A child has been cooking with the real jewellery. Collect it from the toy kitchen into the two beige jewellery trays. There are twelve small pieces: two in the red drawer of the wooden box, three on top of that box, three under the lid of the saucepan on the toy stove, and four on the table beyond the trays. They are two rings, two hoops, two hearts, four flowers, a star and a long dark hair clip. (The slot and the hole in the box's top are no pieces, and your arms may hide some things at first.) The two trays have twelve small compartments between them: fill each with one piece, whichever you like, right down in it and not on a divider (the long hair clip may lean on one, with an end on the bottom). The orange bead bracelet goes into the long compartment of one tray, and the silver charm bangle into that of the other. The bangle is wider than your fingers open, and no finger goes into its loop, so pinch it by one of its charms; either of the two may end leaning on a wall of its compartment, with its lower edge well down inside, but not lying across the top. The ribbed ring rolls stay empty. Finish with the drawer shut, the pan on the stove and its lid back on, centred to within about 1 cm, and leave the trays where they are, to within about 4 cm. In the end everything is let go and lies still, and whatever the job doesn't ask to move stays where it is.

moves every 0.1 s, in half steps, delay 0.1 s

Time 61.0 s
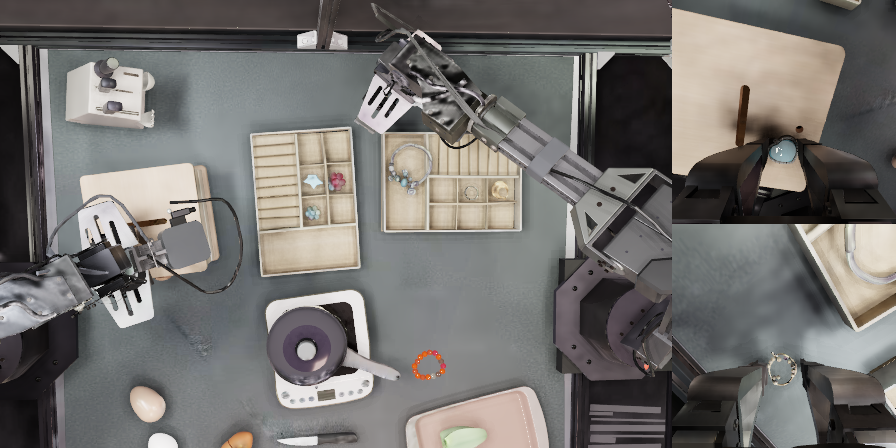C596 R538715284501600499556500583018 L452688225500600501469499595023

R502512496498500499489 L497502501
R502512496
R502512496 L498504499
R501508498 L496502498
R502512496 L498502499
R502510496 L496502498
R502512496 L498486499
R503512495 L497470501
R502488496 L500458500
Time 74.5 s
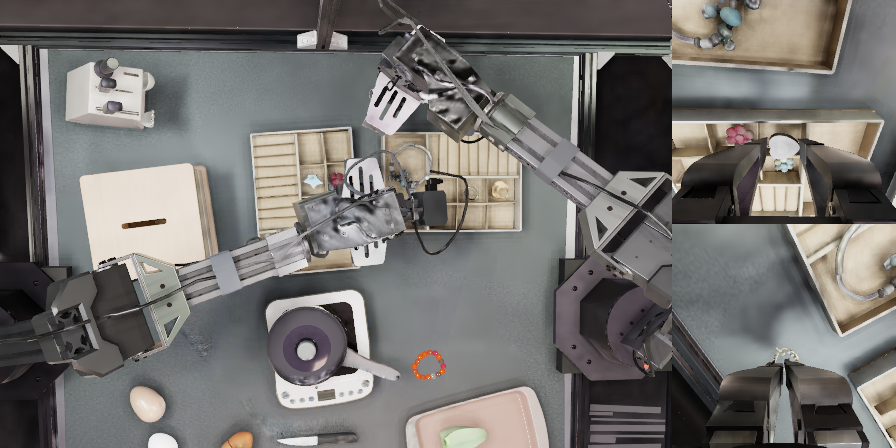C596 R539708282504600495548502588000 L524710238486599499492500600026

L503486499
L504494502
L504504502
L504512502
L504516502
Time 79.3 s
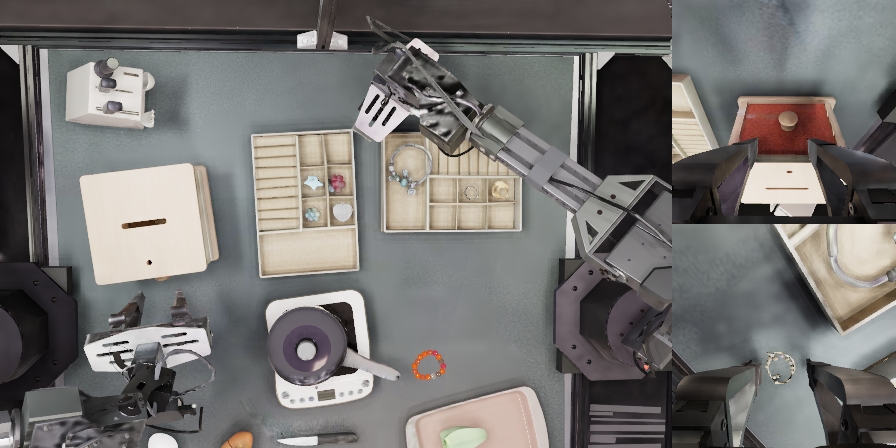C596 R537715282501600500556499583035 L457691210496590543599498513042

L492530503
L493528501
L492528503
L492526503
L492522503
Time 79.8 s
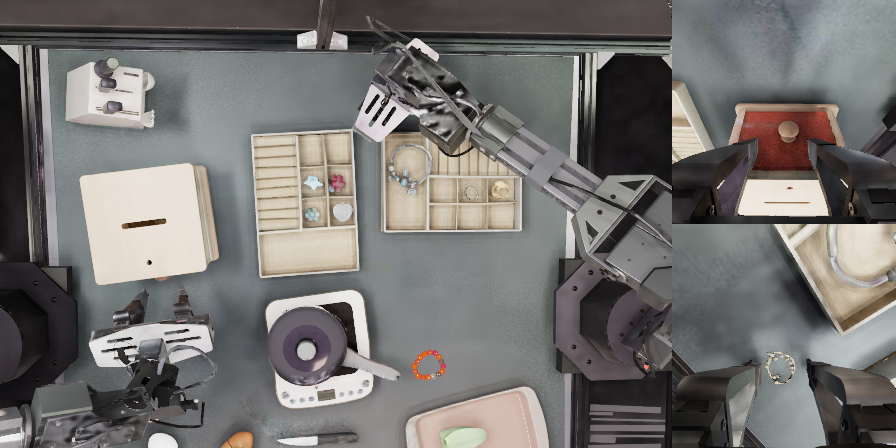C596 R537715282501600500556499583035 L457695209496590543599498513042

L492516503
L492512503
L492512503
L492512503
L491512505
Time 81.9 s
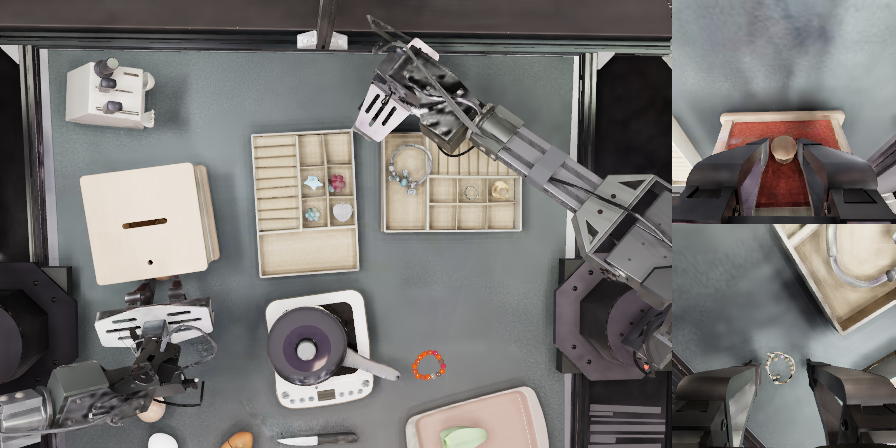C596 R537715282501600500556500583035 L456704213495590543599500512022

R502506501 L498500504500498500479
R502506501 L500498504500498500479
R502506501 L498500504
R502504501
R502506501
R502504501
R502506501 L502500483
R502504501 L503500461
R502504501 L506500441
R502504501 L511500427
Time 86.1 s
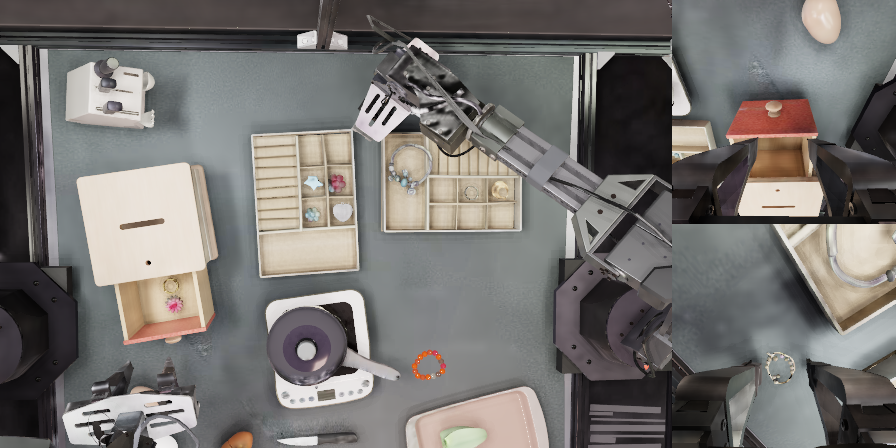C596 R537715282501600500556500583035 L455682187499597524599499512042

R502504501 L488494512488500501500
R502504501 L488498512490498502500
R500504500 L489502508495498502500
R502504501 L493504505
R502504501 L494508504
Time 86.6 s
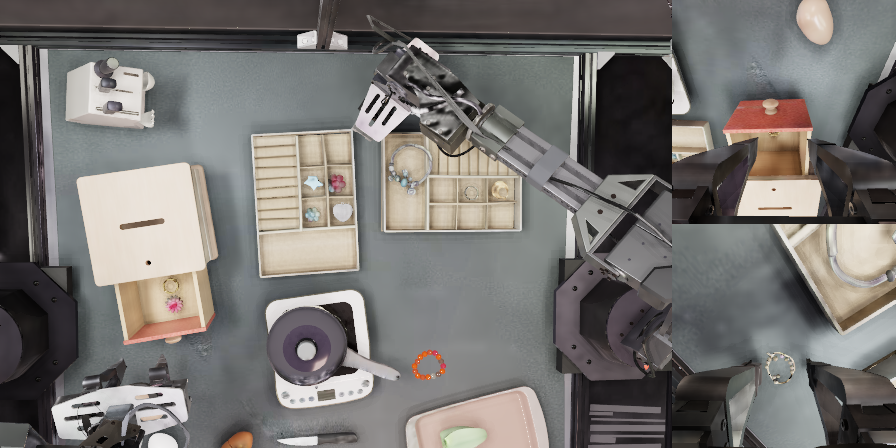C596 R537715282501600500556500583035 L453680189500598517599498512042

R502504501 L494506504
R502504501 L496508505
R501504498 L496508505
R502504501 L496506503
R502504501 L496504503
R502504501
R502504501
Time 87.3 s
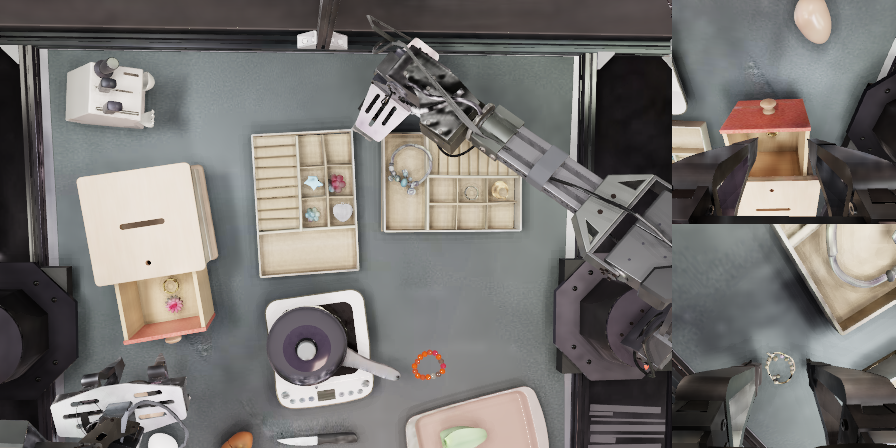C596 R537715282501600500556500583035 L453680189499599517599499512042

R502504501
R502504501
R502506501 L504514520494498499493
R502506501 L508526539489498499493
R502506501498500499481 L512538559485496499500
R503506499498500499481 L513544564481496498500
R504504502498500499489 L513540560484496497500
R505506503 L512540548486496498500
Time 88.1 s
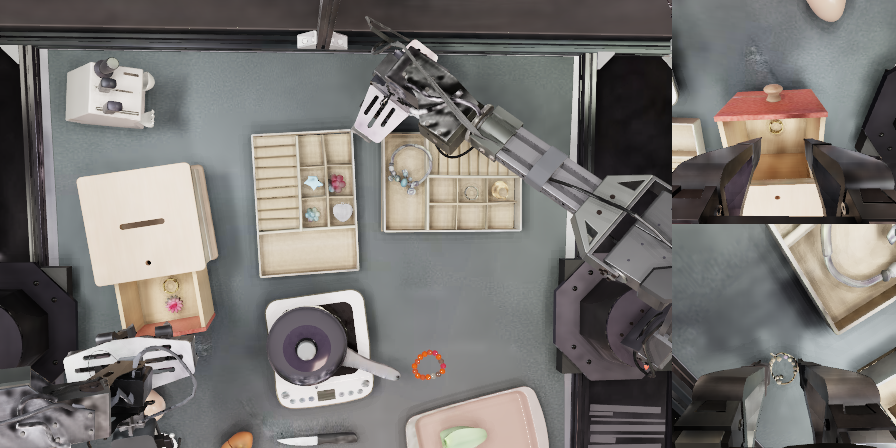C596 R536715281501600499556500583021 L455687199499600508599500512036

R503504504 L508538535487496498500
R503504504 L507534528490496497500
R505506504500500500506 L506528520492498498500
R505504503 L504522511
R505506503 L502522505
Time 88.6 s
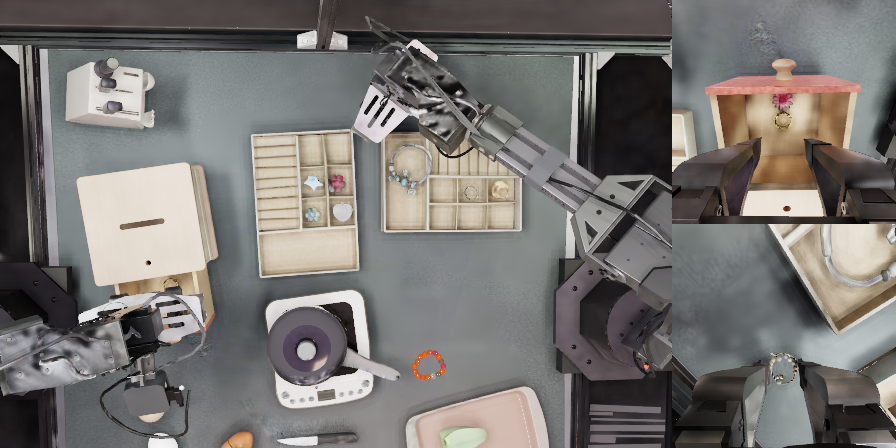C596 R536715281501600499556500583021 L456694207500600500599500514036

R505506503 L503520499
R503502504 L501518498
R505504503 L500516500
R505506503 L500516500
R505506503 L500514500
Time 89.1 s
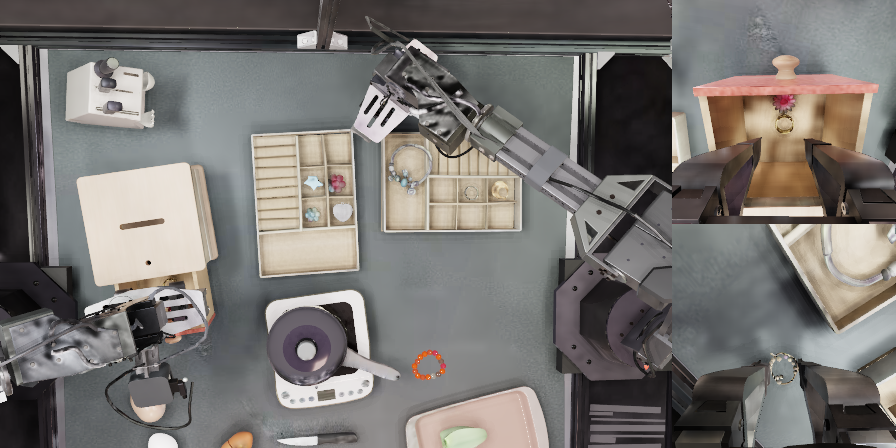C596 R536715281501600499556500583021 L457699207500600499599500514036

R505504503 L501508498
R505504503
R505504503
R505504503
R505504503
R505504503
R505504503
R505504503
R505504503
R506506501
R506506501
R505504503
R504502502 L500512500
R501500503 L500526500
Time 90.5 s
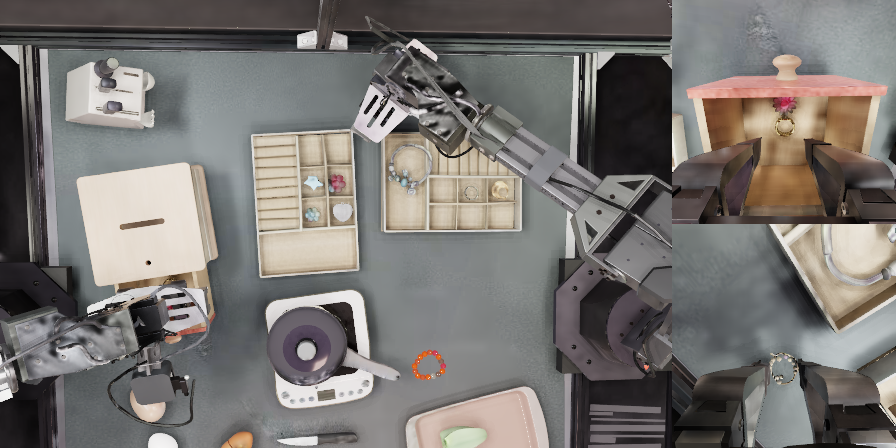C596 R536715281500600499556500583021 L457701208501600499599500514036

R499500502 L500536500
R499498502 L498540499
R499494502 L500540500
R498494504 L499540502
R498492504 L497532501
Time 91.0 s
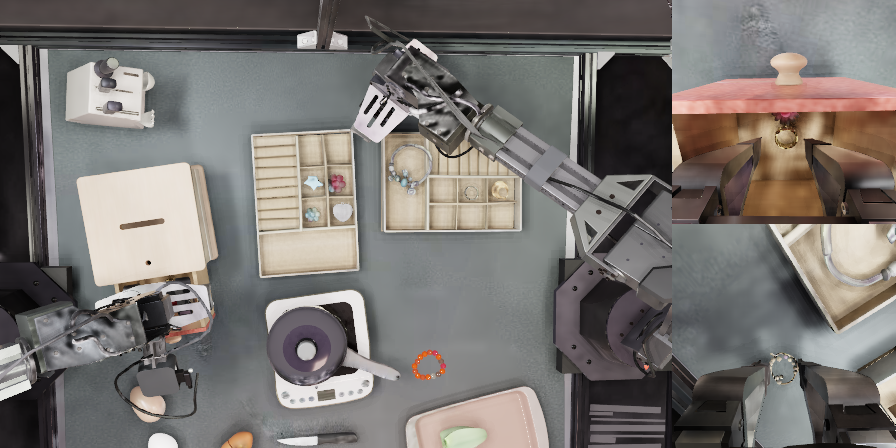C596 R536715281501600499556500583021 L457707207501600499599499514036

R497488505 L496526500
R497486505 L496516500
R494484508 L497508501
R494482508 L497504501502498501465
R493480510 L497504501502498501465
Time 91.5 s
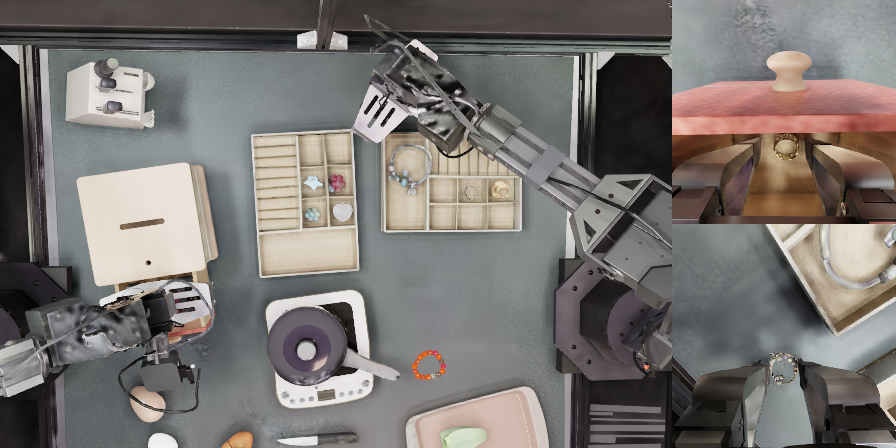C596 R537715281502600498556501583021 L457712207501600499599499514029

R493462510 L497502501501500503479
R491444509 L496504500501500503481
R491432509 L496504498499500502481
R490422511505500504500 L498502499500500500481
R489434513506500505500 L498480499
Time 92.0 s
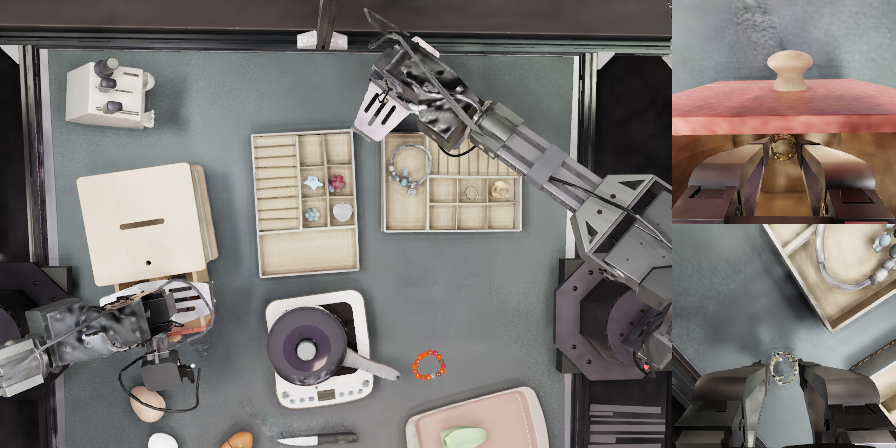C596 R537711281504600497556501583019 L457712208501600500599499514020

R490450511506500505500 L500456500
R490462511505500507500 L504430500
R500500500500500500500 L500500500500500500490
R500500500 L500500500
hold
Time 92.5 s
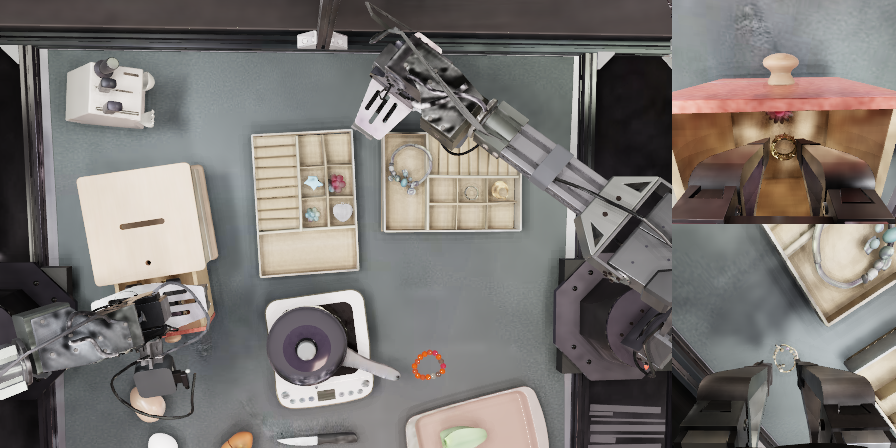C596 R537708281504600497556501583017 L455706207499600499599501514020

R500496500 L502490501
R500496500 L506492501
R500496500 L506492501
R499494502 L506492501
R497492501500492500521 L514468502501500494490
R495490502501482503521 L522442504502500492490
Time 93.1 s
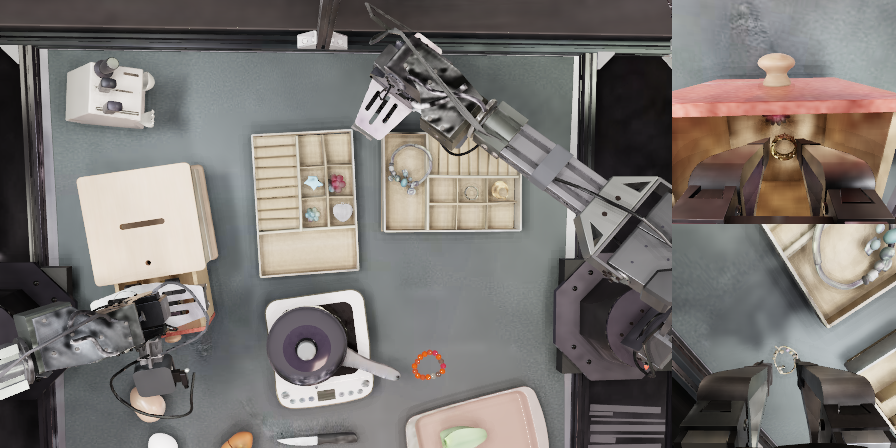C596 R537708281504600496556501583022 L455707207499600499599501514020

R494488504501474503512 L521422503501500494490
R491486505503470504500 L515414501
R491486505503476504500 L511428501
R488484506503472504500 L509428500
R488482507503468504500 L507428499
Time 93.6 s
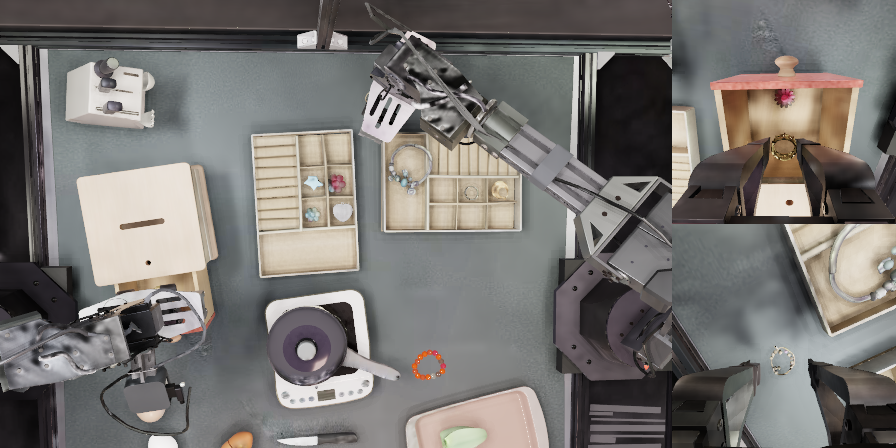C596 R537708280505600496542502591038 L457694208501600499599500514020

R488482507503476504500 L507444499
R488486506503474504500 L507468499
R488486506502466505500 L507486499
R488494506502470505500 L507490499
R489502504502478505500 L507494499
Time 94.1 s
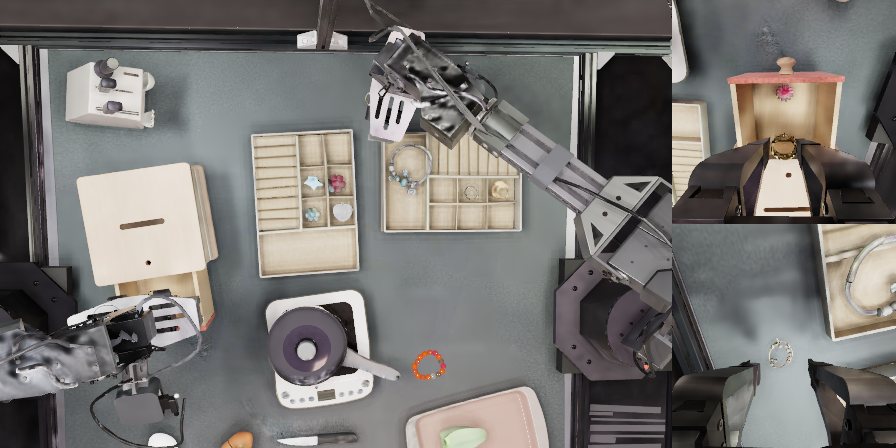C596 R536707281504600497518503598038 L457685208500600499599500514020

R495516502503488504500 L509494500
R500528500 L507494499
R504530497 L506496501
R503520499 L503496499
R503510499
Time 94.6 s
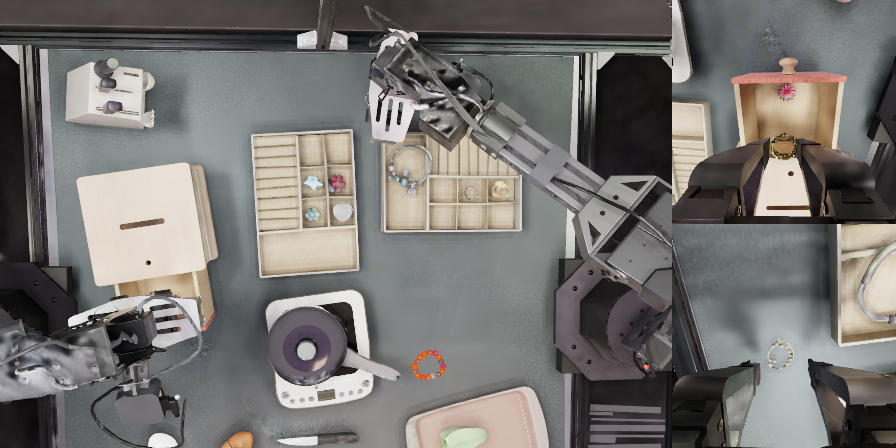C596 R535710281501600498511502599038 L458684208501600499599499514020

R502504501
R502504501
hold
R503504499
R501512498
R500514500
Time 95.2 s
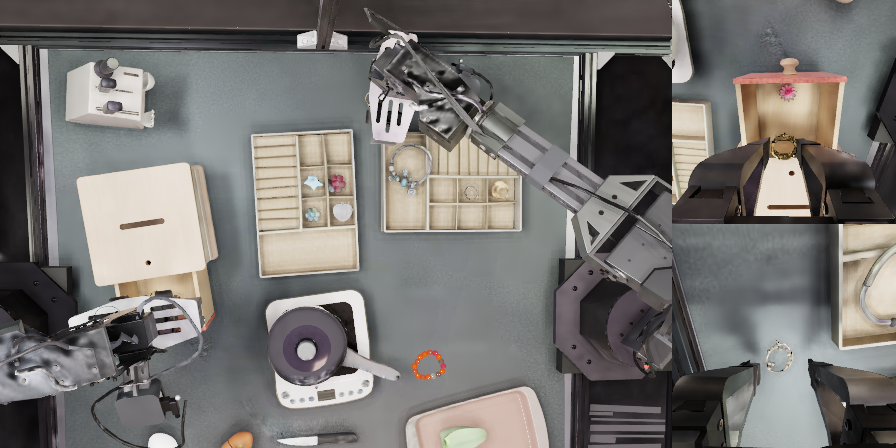C596 R535712280502600498511502599038 L458684208502600499599499514020

R499516502
R502512501
R503510499
R503508499
R502508501
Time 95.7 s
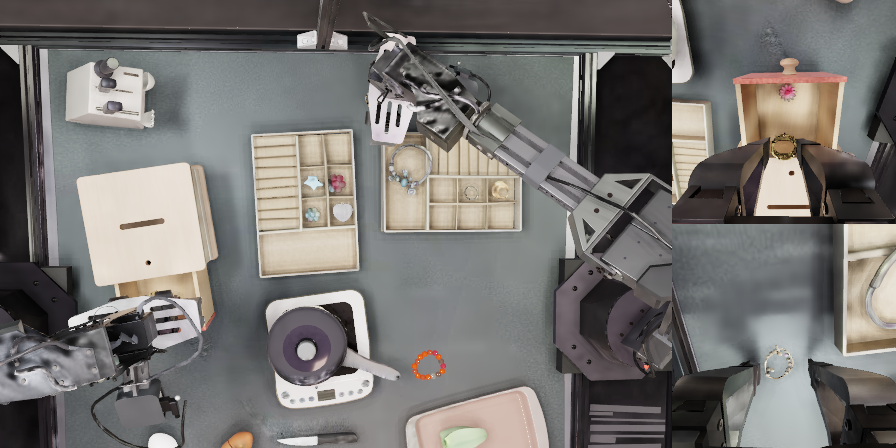C596 R535714280502600498511502599038 L458684208502600499599499514020

R503510499
R503510499
R503508499
R502506501
R503508499
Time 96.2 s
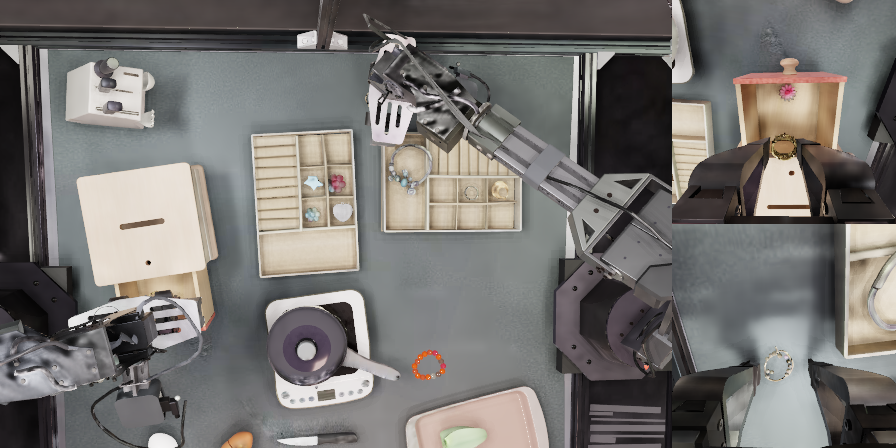C596 R535715280501600498511502599038 L458684208502600499599498514020

R503508499
R503508499
R503508499
R504508500
R502506501
R503506499500500500481
R503506499500500500481
R502506496498500499489
R502506492496500498495
R499506493498500499495
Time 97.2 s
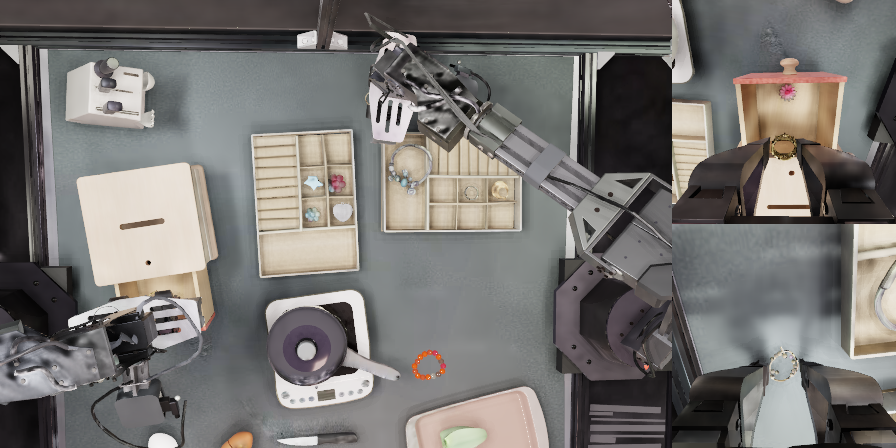C596 R535715281501600500511500599023 L458684208502600499599498514020

R503508493496500498495
R502506492496500498506
R503506493
R502508492
R502506492
R503508493
R503508493
R502508492
R503508493
R502508492
R503508493
R503508493496500498490
R503508493
R502508492
R502508492
R503506493
R503504495
R499500497
R498498499
R497494501
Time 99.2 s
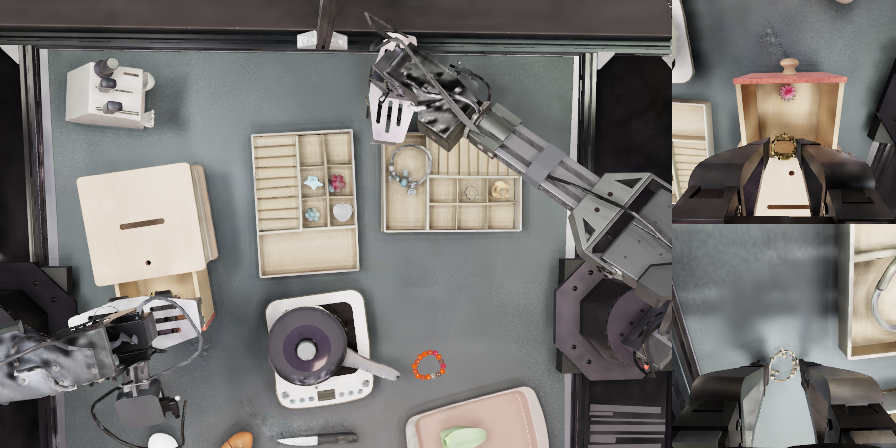C596 R536715281501600498511501599023 L458684208502600499599498514020

R496494503
R495490502
R495486506
R492484507
R490466506
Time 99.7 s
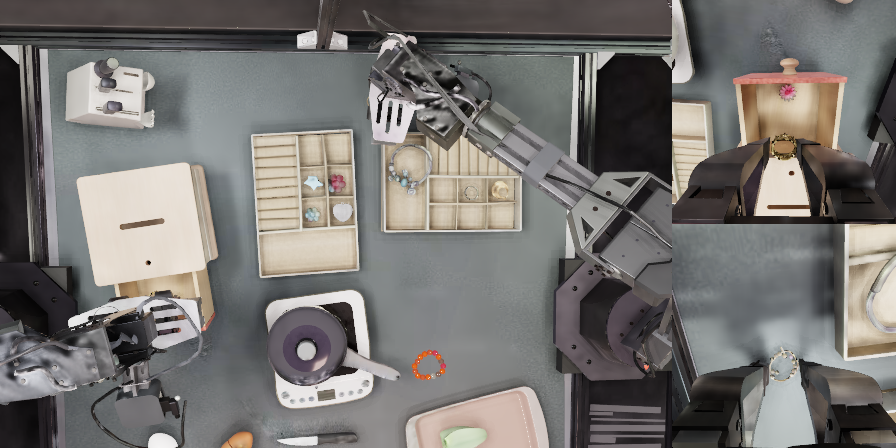C596 R536715280503600497511503599023 L458684208502600499599498514020

R490452506
R491438509
R489428508505500504490
R489438510506500505490
R489454508506500505490
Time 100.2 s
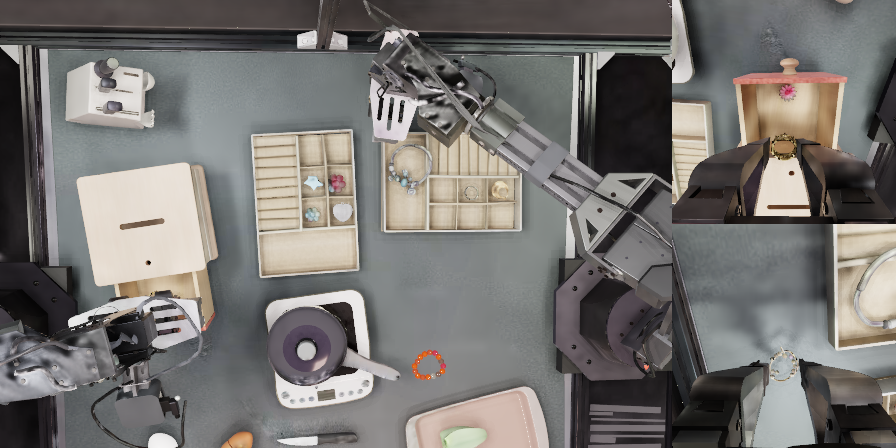C596 R536709280504600496511504599023 L458684208502600499599498514020

R489468508505500504490
R489468508506500505490
R489470508505500507490
R490472506504500506490
R491480505
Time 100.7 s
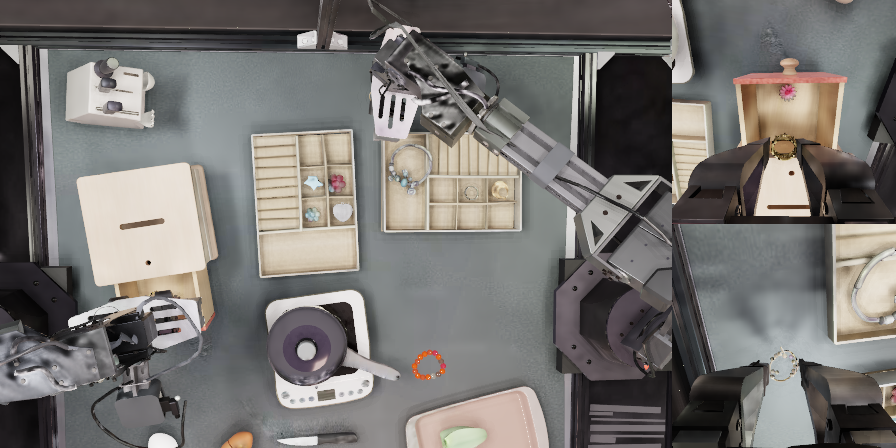C596 R536707281504600496511503599023 L458684208502600499599498514020

R494486504
R497492501
R497496501
hold
hold
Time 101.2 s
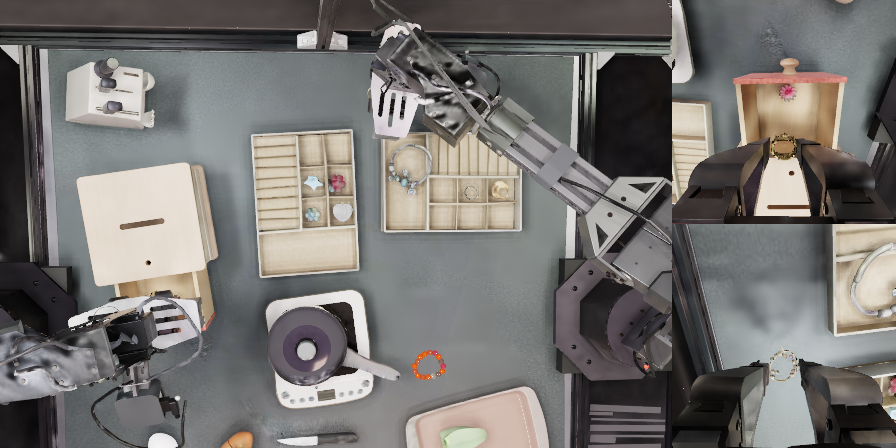C596 R535704282502600498511502599023 L458684208502600499599498514020

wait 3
R505500494500494500490
R510500489501490498490
R521502475501478498490
R530504466501470498490
R535504455499462497490 L514502513500490500490
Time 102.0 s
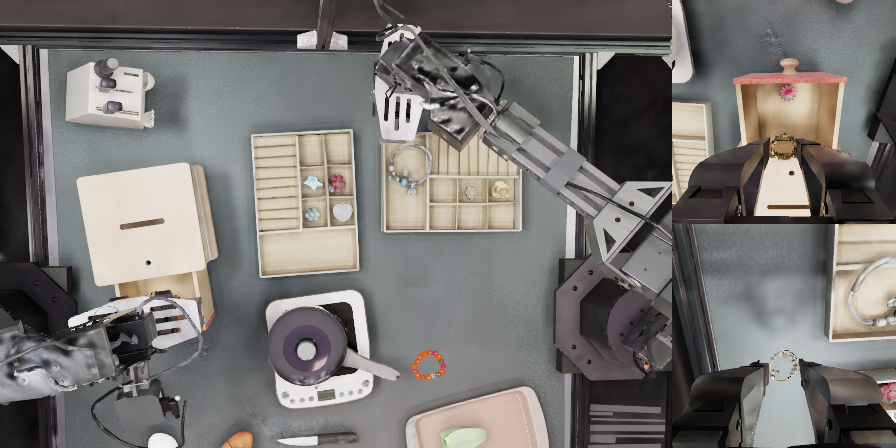C596 R536703280501600498501502600023 L458684208502600499599498514020

R539504452499458497490 L525502526500480500490
R541504451499456497490 L544502541500466500490
R542508449499458497490 L554500553501458498490
R542508449499458497490 L558500559501454498490
R542508449499456497490 L561500563501454498490
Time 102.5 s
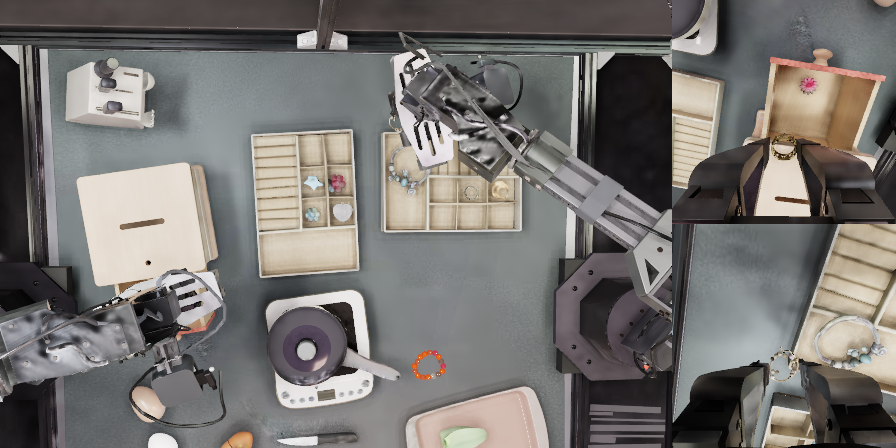C596 R543702270501600499468501595023 L465684214501600500594499534020

R540508450499458497490 L563504564500456500490
R539508452499460497490 L563506564500458500490
R531512464497472496490 L544502546501470498490
R532510462497472496490 L543504545501468498490
R539514457497464496490 L549506550501462498490
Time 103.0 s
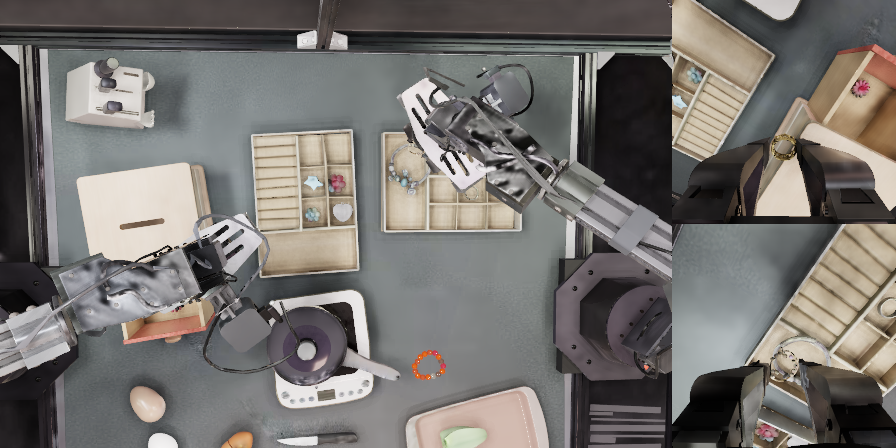C596 R550701262501600500442501581023 L477686226501600500579499561020

R542512449497458496490 L556514558500456500490
R544512450497458496490 L560514560501456498490
R529512463497474496490 L538508541501472498490
R529514463498474495490 L540508542501472498490
R533514458498468495490 L548512548501466498490
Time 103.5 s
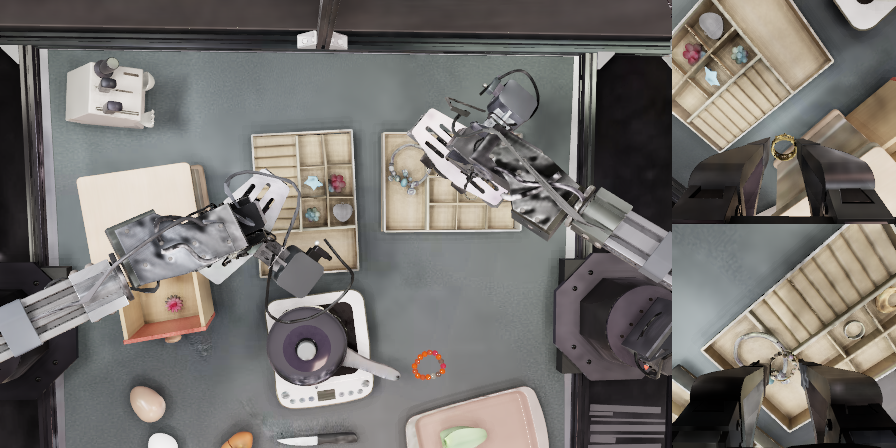C596 R556700255501600500423501563023 L487690235500600500560500580020

R530516466498474495490 L539508543501472498490
R533516465497472496490 L540508546502470496490
R539516461497466496490 L549508550502464496490
R531514468497474496490 L542506542502472496490
R532514462498472495490 L543506545502472496490
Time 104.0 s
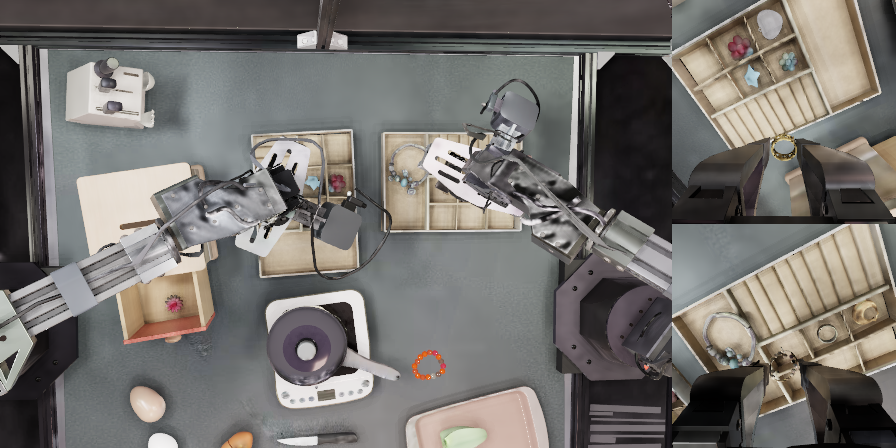C596 R561699248501600500410501543023 L497694244499600500539500592020

R536516457498466495490 L549508550502466496490
R530516466498474495490 L539504543502472496490
R533516465498472495490 L542502547502470496490
R536516462498466495490 L551504551502466496490
R531516468497474496490 L539500543501472498490
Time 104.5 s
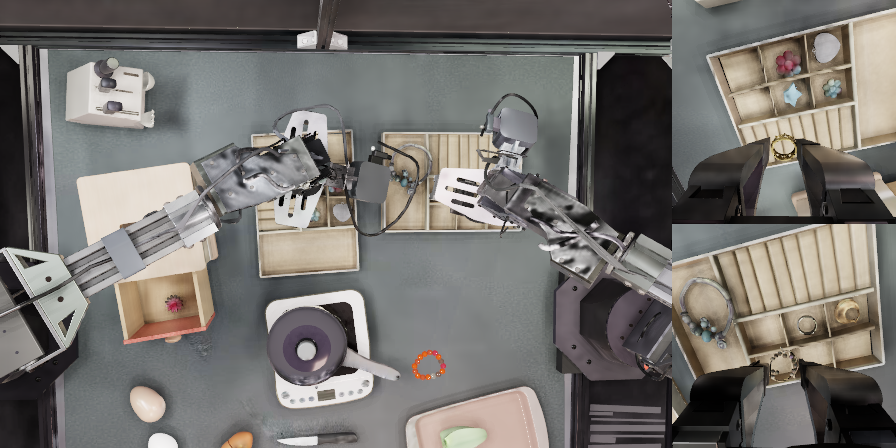C596 R567699241501600501402501520023 L506700254499600500514500599020

R527520471498474495490 L533502538502474496490
R526526473498470495490 L531504537502472496490
R526548473496478494490 L518524527504480497490
R524568478496492494490 L503538517504490497490
R519560485496500494490 L499524511504498495490
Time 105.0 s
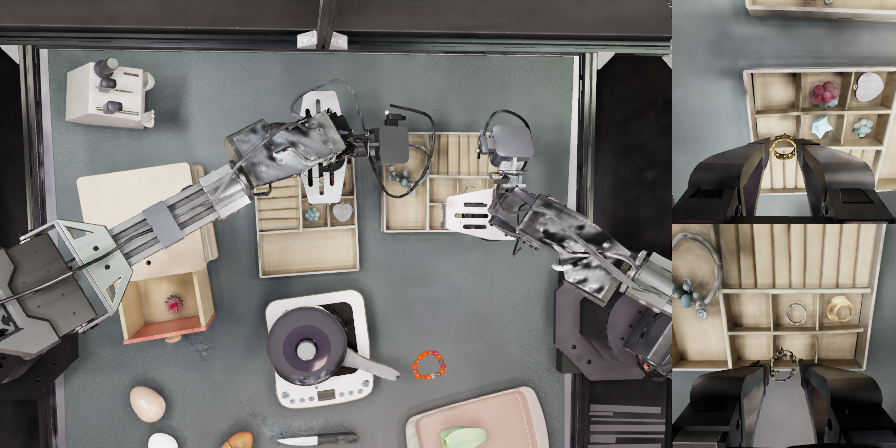C596 R570701236500600501400500501023 L512706260498600499495501600020

R515542487496500494490 L497506507
R514528489496500494490 L497492507
R516526490495500493490 L497488505
R514524489495500493490 L497488505
R514524489496500494490 L499486506
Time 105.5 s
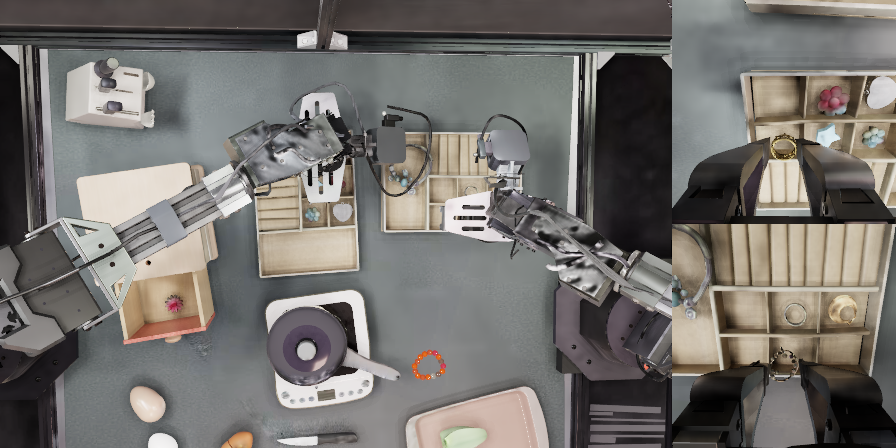C596 R571705235500600501400500500023 L512710260499600500495500600020

R511528492496500494490 L499494506
R506530496 L500506504
R503530499 L502514505
R503530499 L501518503
R503520499 L499516502
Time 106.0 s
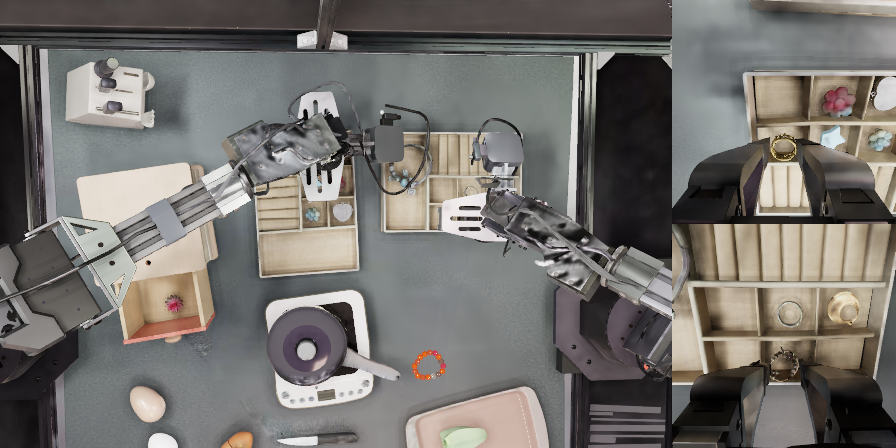C596 R572710235503600500400503500023 L512711261500600501495499600020

R504512500 L500512500
R503506499500500500514 L498508499499500502514
R504504497500500500505 L500504500499500502505
R503504499 L498506499
hold
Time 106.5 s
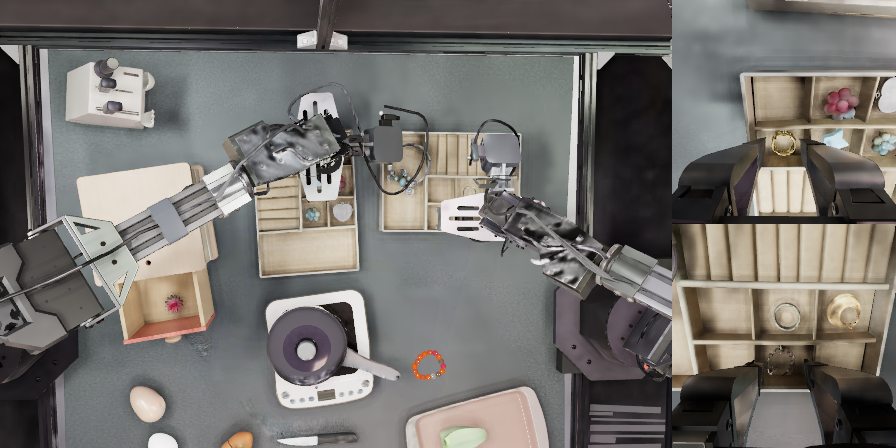C596 R572712234502600500400502500029 L512713260499600501495499600027

hold
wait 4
R498474499 L500470500
R495448497 L497444496
R484444472502494501500 L488438483500512496513
R475452446503488504500 L482434473500522491513
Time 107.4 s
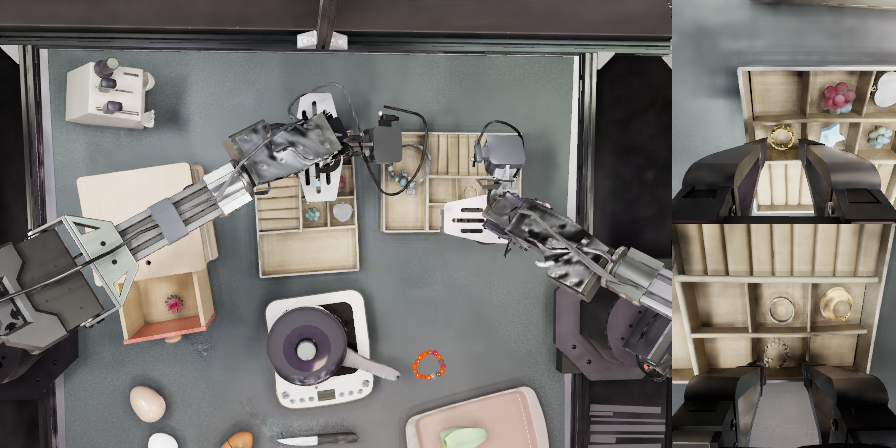C596 R574709233505600499400505499028 L511710260498600500495500600028

R473468449503486504500 L482456473499522493508
R480482441501486503500 L475466468499522493500
R485490435499486502500 L469468458498526495500
R484492423501482503500 L464464454499530493500
R482492418501482503500 L465464448499532493500
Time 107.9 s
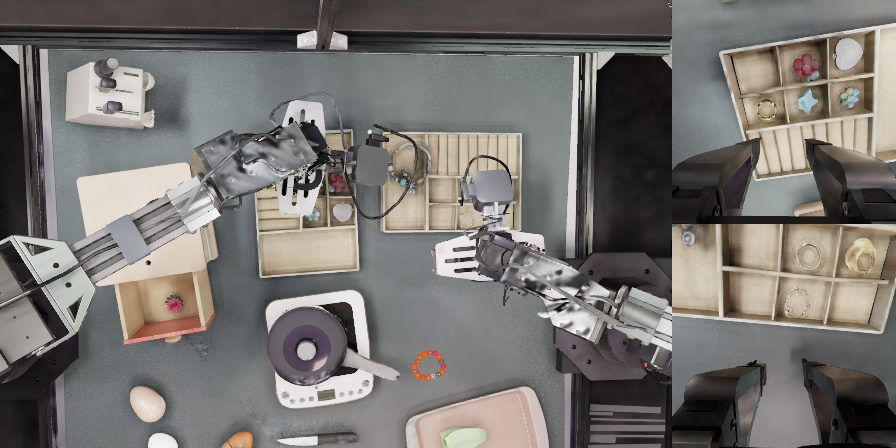C596 R570705222504600500401504490028 L506703256501600499510501600038

R480492417501482503500 L462468446499532493500
R482492418502482501500 L462470446498530495500
R482492418500484500500 L462470446498530495500
R485494417500482500500 L462470446496532494500
R481492420499482502500 L462472446496532494500
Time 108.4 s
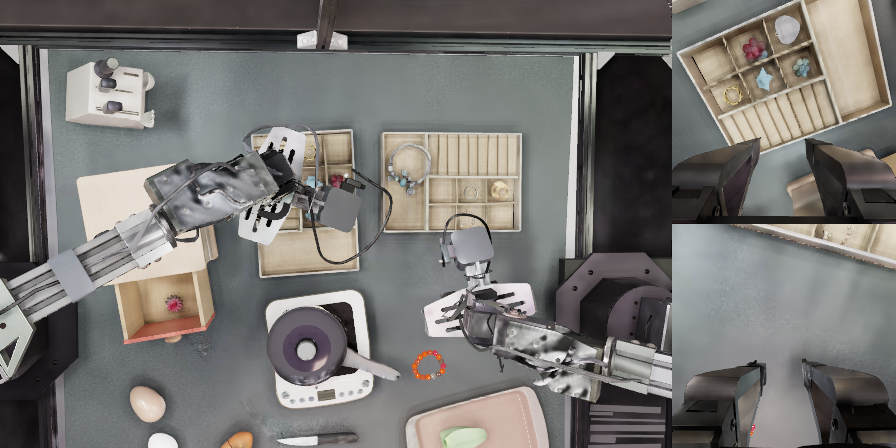C596 R566704202504600501403504476028 L497695246506600497534501594038

R477492418499482502500 L460472445496530494500
R476492417499484502500 L460474445497530496500
R474492416501484503500 L462476446497530496500
R476500417499482502500 L457476442495536496500
R476506417499480502500 L451474436496542494500
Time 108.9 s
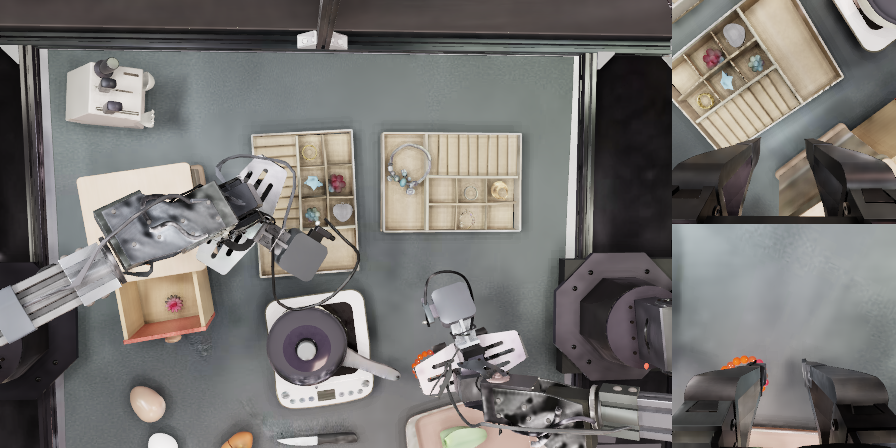C596 R564704185504600502407505463028 L489689236509599494555500584038

R482504445498488504500 L463486453497528496500
R489518468498494504500 L461490448496528498500
R495538487 L451492441494534499500
R499534493 L460492450494528499500
R503518495 L457498446494530499500
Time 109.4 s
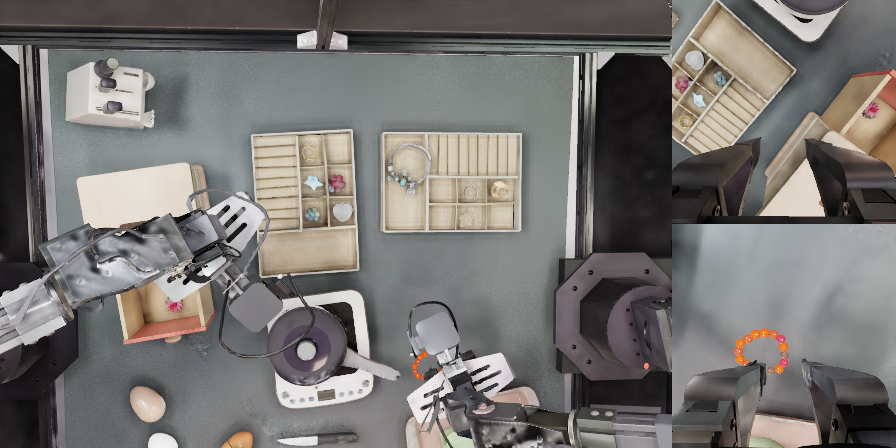C596 R562709177503600502410503456028 L481683227512599490573498568038

R502504496 L448504437494536499500
L457506446494528499500
L455510445493530501500
L449516440490538502500
L442522432490544502500
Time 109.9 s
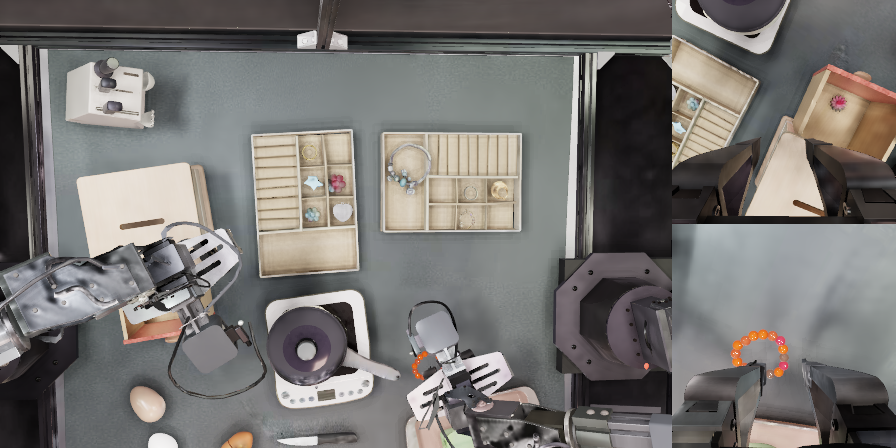C596 R562710176503600501410503456028 L472682217512598485587497550038

L437526427490544502500
L455524447492528503500
L457528450492528503500
L454534449492534503500
L465530458494528504500
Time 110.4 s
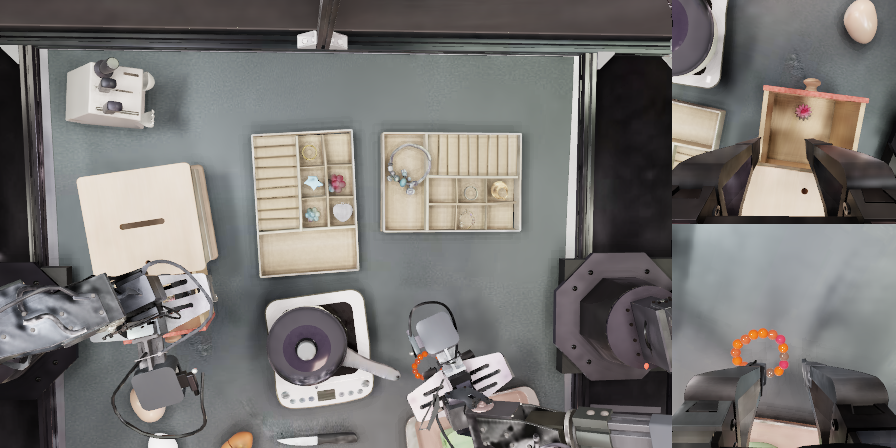C596 R562710176503600501410503456028 L463685206509597478597497525038

L476540471496516505500
L483552481496506505500
L483556481496504505500
L484544483495504506500
L486540487497504507500
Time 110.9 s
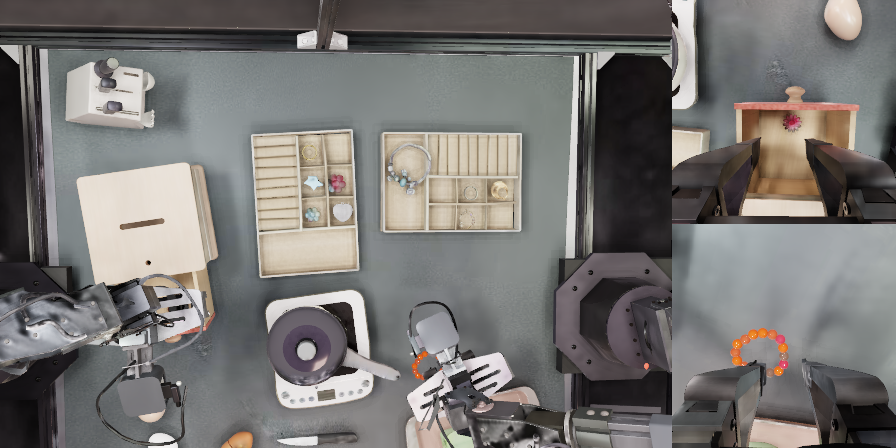C596 R562710176503600501410503456028 L460691203508597477598496517038

L488540488497504507500
L490538489497504505500
L490534489497502505500
L487534489497502507500
L487532489495502506500
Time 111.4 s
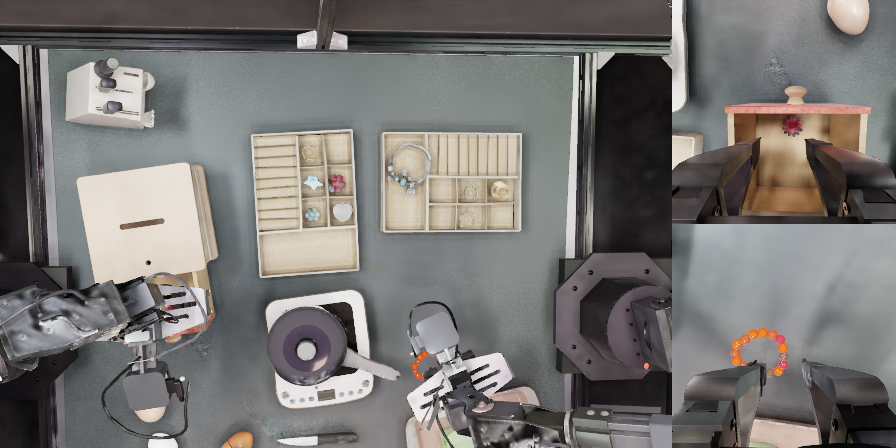C596 R562710176503600501410503456028 L460696202508597477599496516038

L487532489495502506500
L487528489497502505500
L487522489497502505500
L485518490497502507500
L485518490497502507500
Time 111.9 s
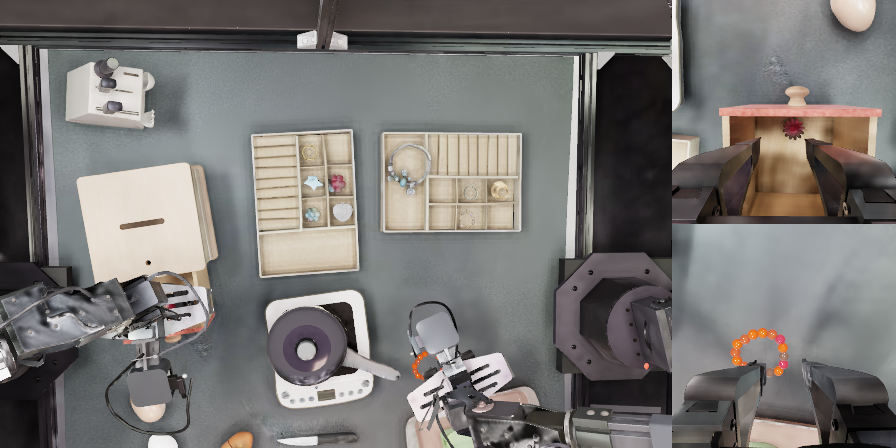C596 R562710176503600501410503456028 L460698202508597477599496516038

L485516490497502507500
L487516489497502507500
L488512492497502505500
L494508495
L497502496
